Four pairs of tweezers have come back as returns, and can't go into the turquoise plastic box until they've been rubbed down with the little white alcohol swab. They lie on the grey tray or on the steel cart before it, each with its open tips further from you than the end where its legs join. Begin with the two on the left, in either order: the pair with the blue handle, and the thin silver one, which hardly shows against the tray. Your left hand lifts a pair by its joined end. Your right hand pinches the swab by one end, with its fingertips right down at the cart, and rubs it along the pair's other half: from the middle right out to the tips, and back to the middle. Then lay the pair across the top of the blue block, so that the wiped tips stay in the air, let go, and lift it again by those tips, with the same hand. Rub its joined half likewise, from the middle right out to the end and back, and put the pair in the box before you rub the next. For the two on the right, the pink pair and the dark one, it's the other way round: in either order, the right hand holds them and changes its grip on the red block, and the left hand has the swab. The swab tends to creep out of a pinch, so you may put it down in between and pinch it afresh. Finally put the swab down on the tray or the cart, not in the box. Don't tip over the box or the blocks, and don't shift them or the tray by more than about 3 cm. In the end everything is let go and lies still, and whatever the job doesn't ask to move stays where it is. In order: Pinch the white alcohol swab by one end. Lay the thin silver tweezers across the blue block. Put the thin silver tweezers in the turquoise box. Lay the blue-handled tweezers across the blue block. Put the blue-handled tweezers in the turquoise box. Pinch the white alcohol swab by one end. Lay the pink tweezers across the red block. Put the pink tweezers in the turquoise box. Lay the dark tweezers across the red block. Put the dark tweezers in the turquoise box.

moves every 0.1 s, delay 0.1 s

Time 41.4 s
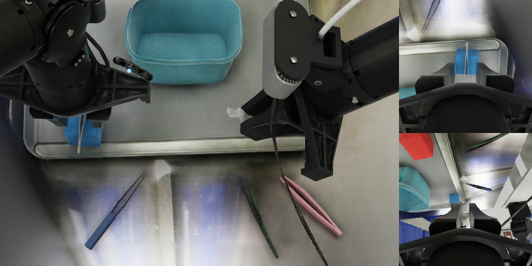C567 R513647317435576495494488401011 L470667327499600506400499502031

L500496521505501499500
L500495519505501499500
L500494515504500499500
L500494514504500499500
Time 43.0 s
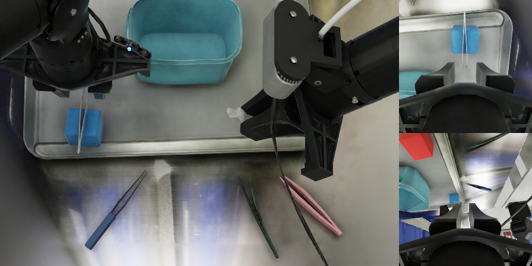C567 R513647317435576495494488401011 L470668336499599512400498502031

L501497501
L501497501
L500497500
L500498500
hold
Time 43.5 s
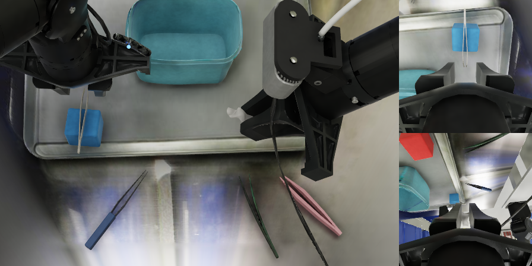C567 R513647317435576495494488401011 L470667337499599513400499503031

hold
hold
L501505499
L501509499
L501513498
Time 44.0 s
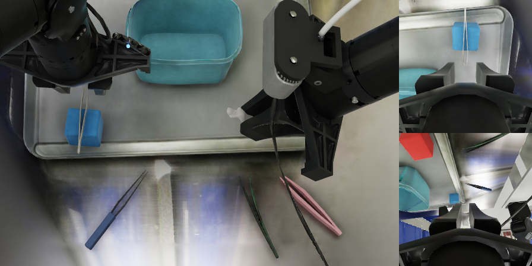C567 R513647317435576495494488401011 L470667337500599514400499503031

L500516496
L500518496
L500519496498501502500
L500516496
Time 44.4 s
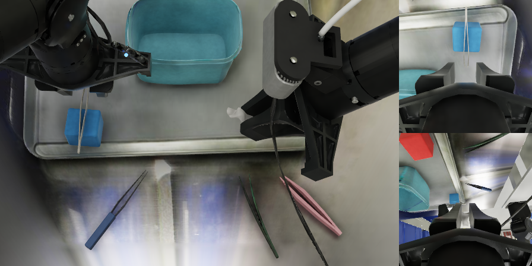C567 R513647317435576495494488401011 L471669337501599515400500503031

L500512495
L500509496
L500509496
L500508496498500501469
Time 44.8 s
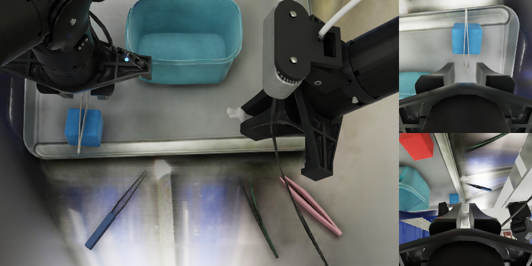C567 R513647317435576495494488401011 L471670337501599515400500503031

L500508496498500501469
L500507496499500501483
L500505497499500501495
L500504497499500501495
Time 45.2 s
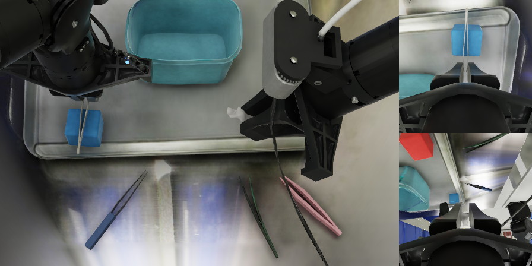C567 R513647317435576495494488401011 L471671337500599515400500503006

L500504497499500501495
L501491496499500499495
L501479496
L509471493499500491495
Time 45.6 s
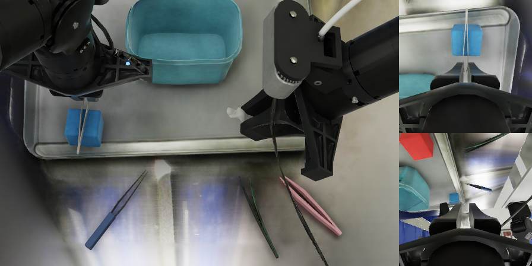C567 R513647317435576495494488401011 L471671337500599515400499503006

L517464492499500483495
L522465493501500477495
L523471494501499475495
L523476494501499475495
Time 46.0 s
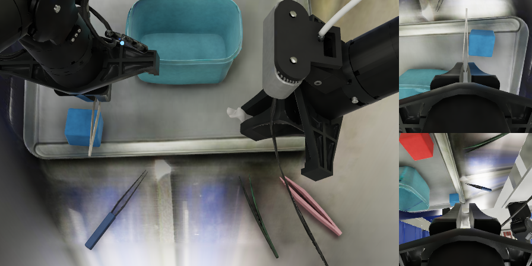C567 R513647317435576495494488401011 L476664333516598512401515503006

L525477496502499474495
L526476497502499473495
L526476498502498473495
L526475498502498472495
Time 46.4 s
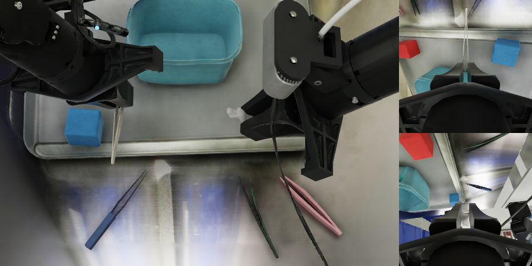C567 R513647317435576495494488401011 L483660330540591510408540502006

L527474498502498472495
R491498504504500499500 L526473498503498473495
R483497507508499499500 L526473499502497473495
R476499511511500499500 L520476501502497479495
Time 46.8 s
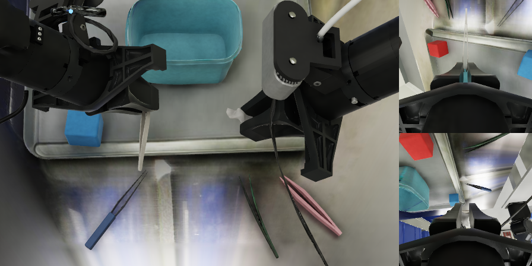C567 R512648316436576495495489401011 L490656327562578510422562501006

R474500514511501500500 L514479503502497484495
R477501514510501500500 L509481504502498488495
R481500514509501500500 L507482503501498490495
R484499513508502501500 L507482502501499491495
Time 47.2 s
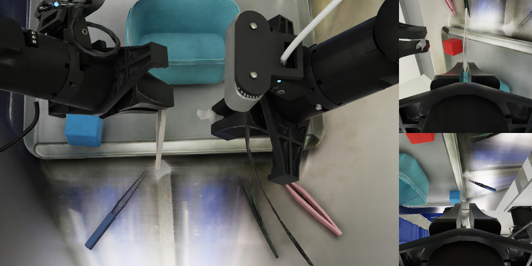C567 R505649317437577500497497400011 L494654327570570513430571500006

R489497511506502501500 L506483503500499493495
R491497510505502501500 L505484503500499493495
R491498509505502501500 L505484503500499494495
R490499509505502501500 L505484503500499494495
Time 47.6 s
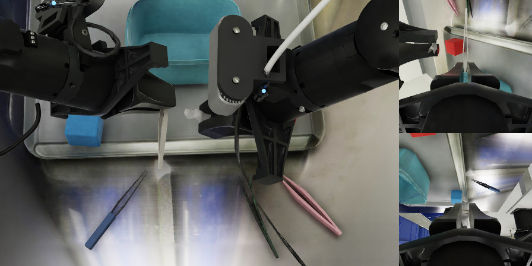C567 R502651318437578501497500400011 L494653327571569513431572500006

R489499509505502501500 L504484503500499494495
R489500508504502501500 L504485502501499494495
R492498508504502501500 L504488501501500496495
R494496508504502502500 L503493500
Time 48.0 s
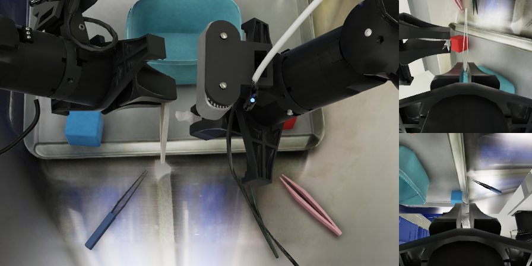C567 R500653319437578502498501400011 L494651328574566515433575499006

R495494508504502502500 L502497499
R496493508504502502500
R496494507504502501500
R496494507504502501500
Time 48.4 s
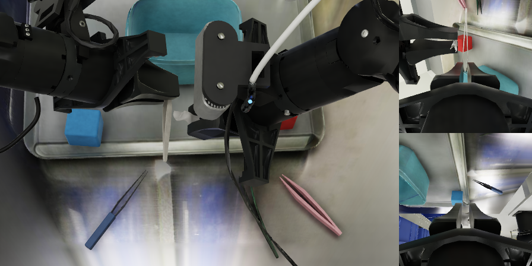C567 R500653319437578503497502400011 L495650328575565515434575500006

R497494506503502501500
R498495505
R499496503
R500497501
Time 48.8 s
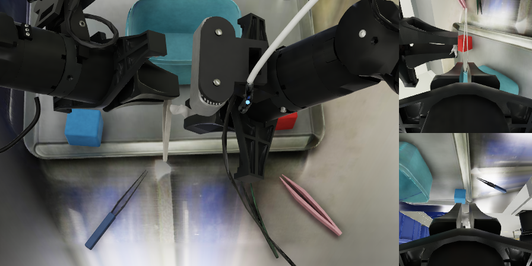C567 R499652320437577506496504400011 L495650328575565515434575500006

R500498501
R501499501
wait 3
R499502499
R496507498500501501500
R493510497
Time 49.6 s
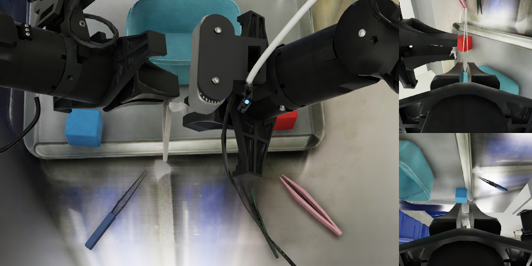C567 R498652321436577507495505400011 L495650328575565515434575500006

R492513496499501500500
R493513496
R495512496
R497511496
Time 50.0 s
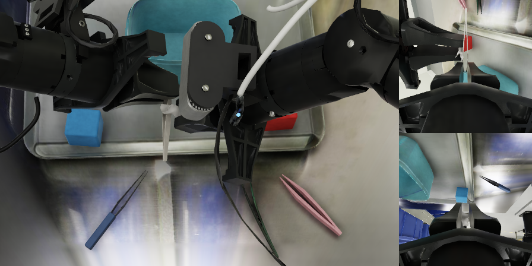C567 R496653321436576509494507400011 L495650328575565515434575499006

R498510496
R498512489497501500500
R498513483497501500500
R499513478497500499500
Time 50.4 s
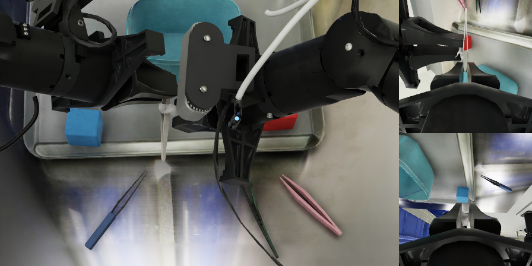C567 R496653321435576511493507401011 L494650328574565515434575500006

R500512474496498498500
R500512478496498498500
R501511478496498498500
R501511479496498498500
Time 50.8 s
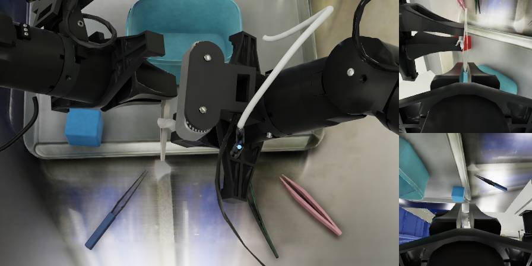C567 R496653317435575511492508401011 L494650328574565515434575500006

R502510481496499498500
R502510485496499498500
R502510485497499498500
R502510485497499498500
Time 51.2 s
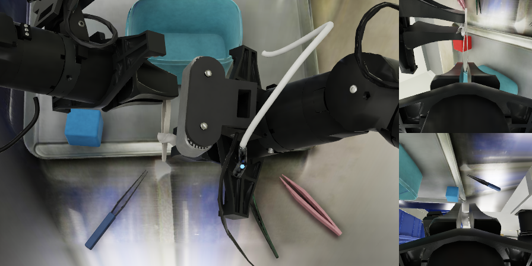C567 R496653313435575510492507401011 L495650328574565515434575500006

R501510484497499498500
R502510486497499498500
R502510489497499498500
R502510492498499498500
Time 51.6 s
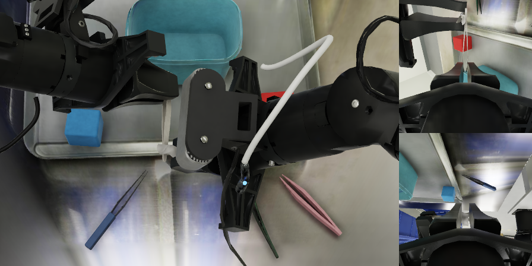C567 R496653310435575510493506400011 L495650328574565515434575499006

R502510494498499498500
R502510494498499498500
R500500500500500500500
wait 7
R500501498
R500501496499499499500
R500501495498499498500
R500501494498499498500
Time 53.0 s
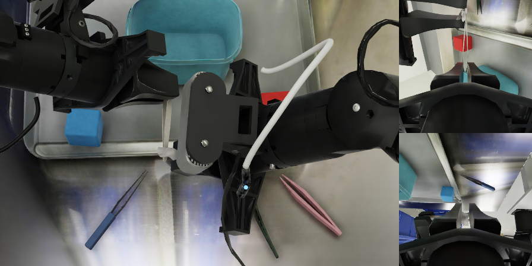C567 R496653309435575510492506400011 L495650328575565515434576499006

R500501494
R500501495
R500501495
R500501495
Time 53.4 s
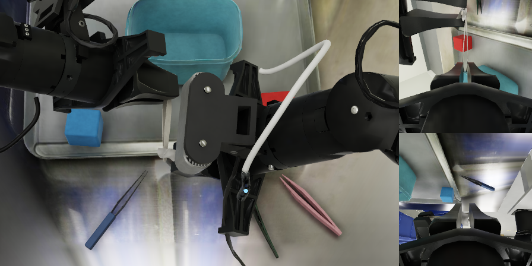C567 R496654309436576510492506400011 L495650328575565515434575499006

R500500500500500500500
R500500500
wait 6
R501501508500500500500
R501501514
R501501518499499500500
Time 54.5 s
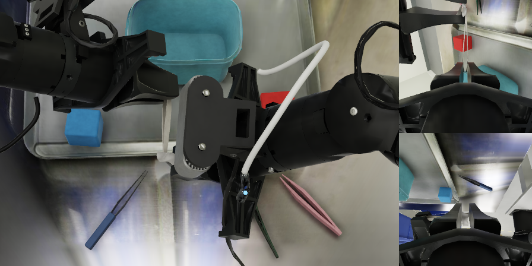C567 R496654308436576508493505400011 L495650328574565515434575499006

R501501522
R501501516
R501501514
R501501514
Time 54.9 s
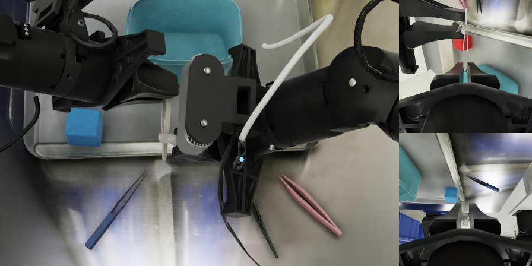C567 R496653313436576508494505400011 L495650328574565516434575499006

R501501514
R501501512
R501501511
R501501511
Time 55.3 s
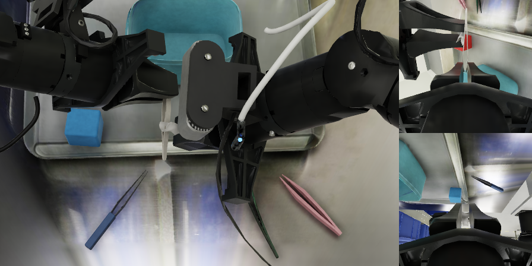C567 R496653316436576508494505400011 L495650328574565516434575499006

R501500513
R501500512
R501500509
R501501506
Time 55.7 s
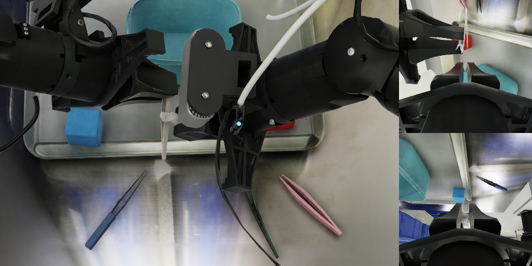C567 R496653319436576508494505400011 L495650328574565516434575499006

R501500504
R500500503
R500500500500500500500
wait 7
R511494499
R521487497
R534487495 L500497501501502501495
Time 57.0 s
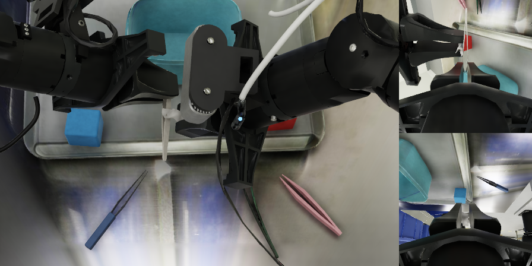C567 R498653320436576509493505400011 L495650327575565515435576499006

R542490493 L499494506504503502495
R545495492 L498493508505504503495
R531497493 L497497506504503503495
R530497493 L497500508506505505495
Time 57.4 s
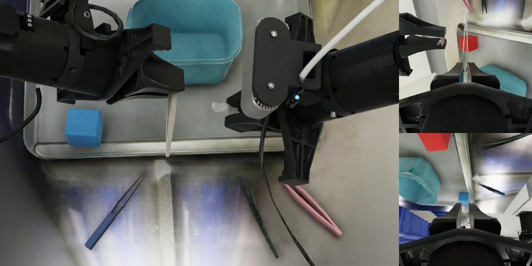C567 R511649320436576510492507401011 L497646328576564513435576504006

R534497492 L498502511508507506495
R538497491 L499502513509509507495
R533497490 L500505514512512509495
R527498490497498500500 L501506516514514510495
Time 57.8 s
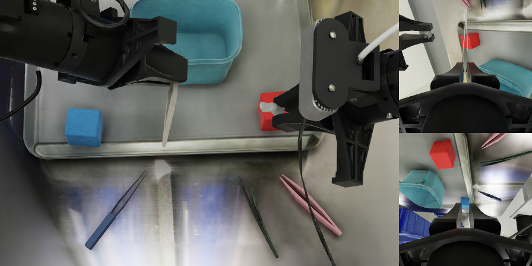C567 R522648319437576511492508401011 L497644330574566511433572516006

R516500491497498500500 L502506517515515510495
R507502492497498501500 L502506518516516510495
R502503492496498501500 L502507519516516510495
R500503493496498501500 L502506520517516510495
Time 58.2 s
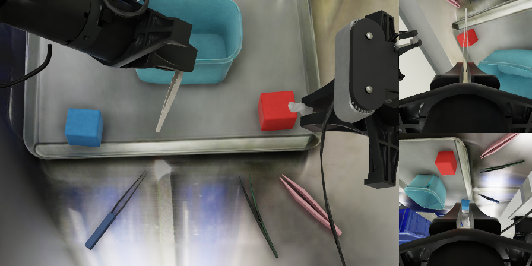C567 R528647319437577512492509401011 L500644333570571507432563539006

R499503493496499501500 L502506520517515510495
R499503493496499501500 L502505521517515510495
R499502495497499501500 L502504521517515510495
R499501496 L502503522518515509495
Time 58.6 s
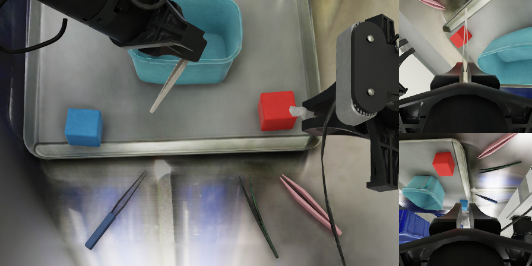C567 R528647318437577510493507401011 L502645337564576505437549561006

R499501498 L502503522518515509495
L502502522519515509495
L503501523519515509495
L503500524519515508495
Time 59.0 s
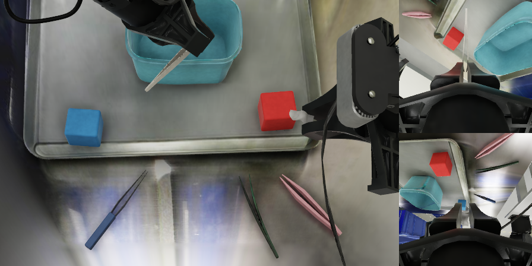C567 R528647317436577509493506400011 L504646340558581504448533579006

L503500524519515508495
L502499524519515508495
L503499525520515508495
L503498525520515508495
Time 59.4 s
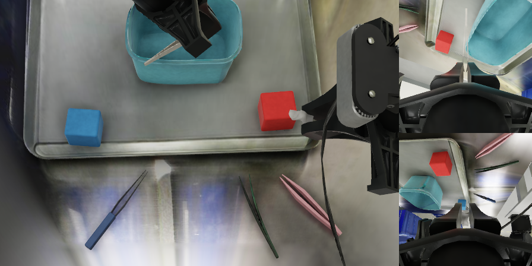C567 R528647317436576509493506400011 L505647344552585505463517592006

L503500525520515508495
L503501525519516508495
L502506524517514508495
L501509523515511507495
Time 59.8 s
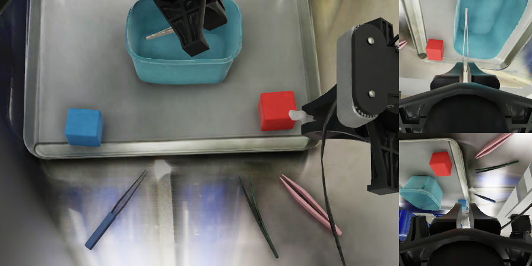C567 R528647317436576509493506400011 L507649348546588507480502598006

L500509521513508506495
L500505519511505504495
L499502516509502503495
L498500514507500502495
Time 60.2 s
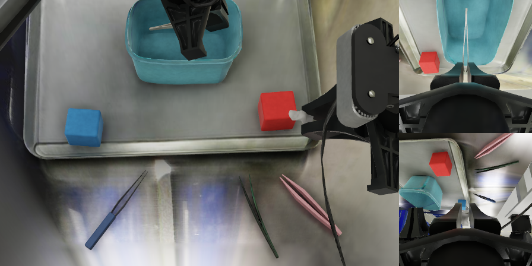C567 R528647317436576509493506400011 L508655351541591508493494600006

L497500512506500501495
L497501512506500501495
L497501512506500501495
L497500512506499501495
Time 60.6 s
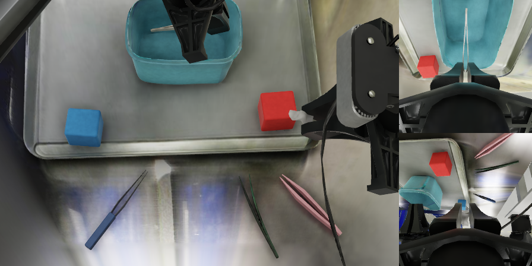C567 R528647317436576509493506400011 L508658351539592508495494600006

L496497512506499501495
L496494512506499500495
L497492512506499500495
L497492512506499500495
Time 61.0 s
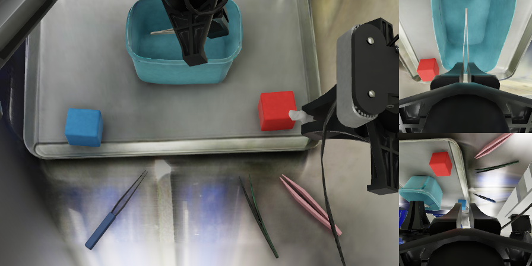C567 R528647317436576509493506400011 L508659351538592507495494600006

L496492511506499500495
L496494509505499500495
L498494508504499499495
L499494507504499499495
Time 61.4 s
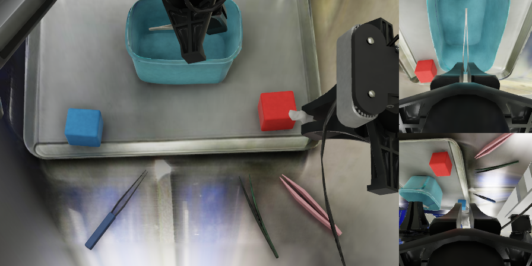C567 R528647317436576509493506400011 L508659352537592509496492600006

L500494506503499499495
L500496504
L500498502
L500498502
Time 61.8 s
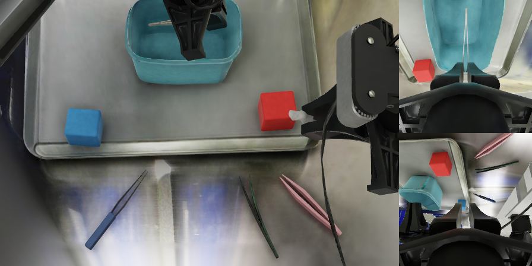C567 R528647317436576509493506400011 L508658353537592511496490599006

hold
hold
hold
L500511500499499501495
L499521500498499503495
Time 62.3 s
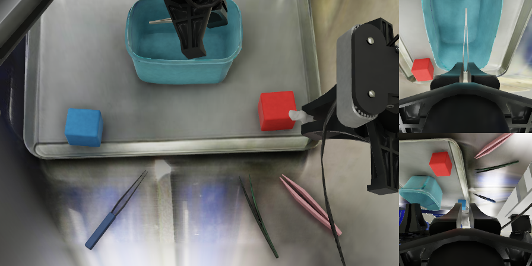C567 R528647317436576509493506400011 L508658353538592512495489599006

L499531499496500505495
L499539499495500506495
L499540498495500506495
L500537498496500505495
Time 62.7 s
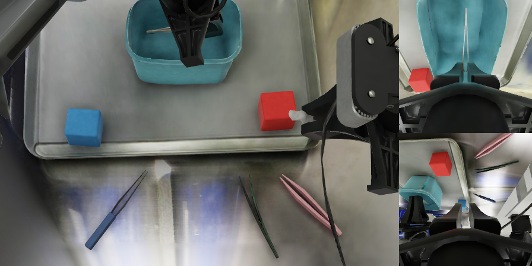C567 R528647317436576509493506400011 L507665354534594510495491600006

L501530497496500505495
L502527496496500504495
L503519496497500503495
L503510496
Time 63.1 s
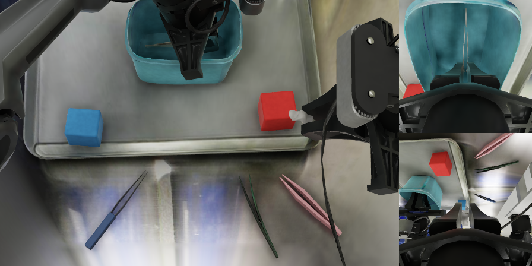C567 R528647317436576509493506400011 L506674354530595507495494600006

L503505497499500501514
L503503497499500501511
L503503497499501501507
L503503497
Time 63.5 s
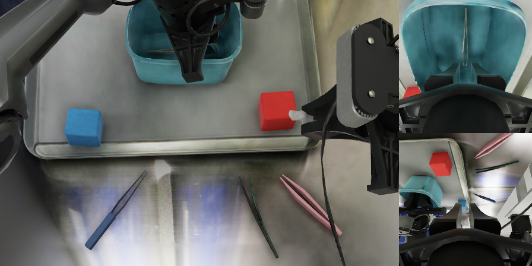C567 R528647317436576509493506400011 L506675354530595507495494600016

L502504496
L500504496
L499489496500500499516
L498475497502499497516
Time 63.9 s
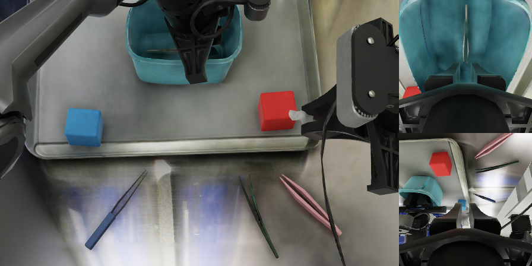C567 R528647317436576509493506400011 L507675354529595507496494600020

L495456493503497494508
L493442489504494492500
L487456479501489495500
L483475471499485498500
